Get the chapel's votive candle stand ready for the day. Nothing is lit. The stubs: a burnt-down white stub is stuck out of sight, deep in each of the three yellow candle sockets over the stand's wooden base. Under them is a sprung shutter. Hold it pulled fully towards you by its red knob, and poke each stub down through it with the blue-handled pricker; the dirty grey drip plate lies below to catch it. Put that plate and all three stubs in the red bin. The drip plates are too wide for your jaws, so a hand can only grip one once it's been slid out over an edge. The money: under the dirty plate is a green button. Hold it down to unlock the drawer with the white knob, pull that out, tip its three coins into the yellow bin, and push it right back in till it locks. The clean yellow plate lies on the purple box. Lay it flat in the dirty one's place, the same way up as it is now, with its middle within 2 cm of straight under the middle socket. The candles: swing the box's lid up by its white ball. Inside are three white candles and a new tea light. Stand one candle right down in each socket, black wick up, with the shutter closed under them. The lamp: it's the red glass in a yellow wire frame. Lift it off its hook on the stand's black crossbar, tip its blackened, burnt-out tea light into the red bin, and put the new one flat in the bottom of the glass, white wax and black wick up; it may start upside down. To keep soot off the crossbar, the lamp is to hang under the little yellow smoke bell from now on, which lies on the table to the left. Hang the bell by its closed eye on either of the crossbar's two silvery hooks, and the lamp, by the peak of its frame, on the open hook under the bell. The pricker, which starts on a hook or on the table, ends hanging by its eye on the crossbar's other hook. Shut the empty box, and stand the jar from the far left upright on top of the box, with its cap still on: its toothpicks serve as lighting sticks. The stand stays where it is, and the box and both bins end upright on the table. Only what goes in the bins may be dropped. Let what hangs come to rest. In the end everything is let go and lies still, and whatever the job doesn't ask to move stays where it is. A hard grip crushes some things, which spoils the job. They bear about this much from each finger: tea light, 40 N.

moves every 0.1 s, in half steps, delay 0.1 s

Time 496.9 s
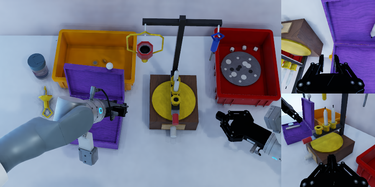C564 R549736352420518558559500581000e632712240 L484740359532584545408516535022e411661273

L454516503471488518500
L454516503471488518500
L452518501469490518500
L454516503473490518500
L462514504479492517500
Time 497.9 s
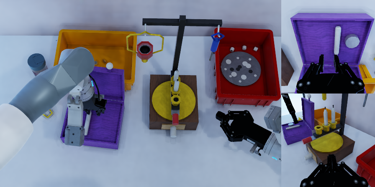C564 R549736352420518558559500581000e632712240 L466747358506600507401505516022e427656287

L484504501492498508500
L484506501492498508500
L484508499492496508500
L486508499492496506500
L492504500
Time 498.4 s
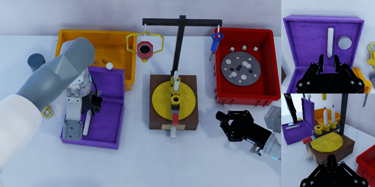C564 R549736352420518558559500581000e632712240 L463748358501600499401501513022e432654290

L496504500e508490502
L496504498e504490500
L496498502
hold
hold
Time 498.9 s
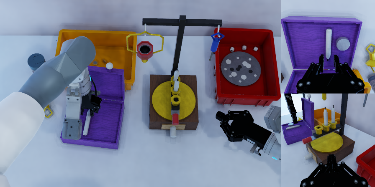C564 R549736352420518558559500581000e632712240 L462749358500600498401500512022e434654291

hold
hold
L500514500
L502528502
L502534498
L502532498
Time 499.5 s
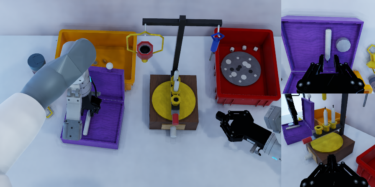C564 R549736352420518558559500581000e632712240 L462752358499600498401500512022e435655291

L502522498
L502514498e508496502
L502508500500502500489e508490502
L496504502502502502489
L498502500502500500481
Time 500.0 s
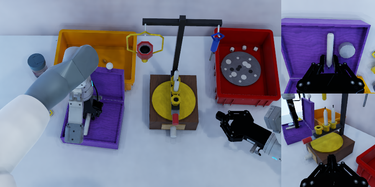C564 R549736352420518558559500581000e632712240 L463756358500600498401500513016e436657292

L500502498500500500487
L498500500500500500490
L498500500500500500490
L498502498500500500490
L504468500504502498490
L512436501508504496490
L530436506521506491490
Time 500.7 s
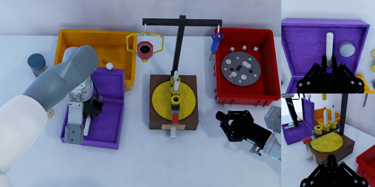C564 R549736352420518558559500581000e632712240 L463753357501600500401501514011e434655291

L544454507531510486490
L550462499533512482490
L552462497533510482490
L552462497531510482490
L552462495531512482490
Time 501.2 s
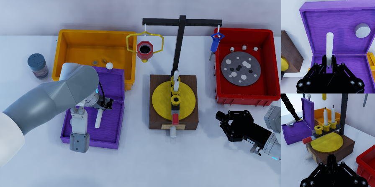C564 R549736352420518558559500581000e632712240 L474741359514595527403507523011e421649281

L552462497533512482490
L552464497533512482490
L552466495531510482490
L550468493531510484490
L552468495531512484490
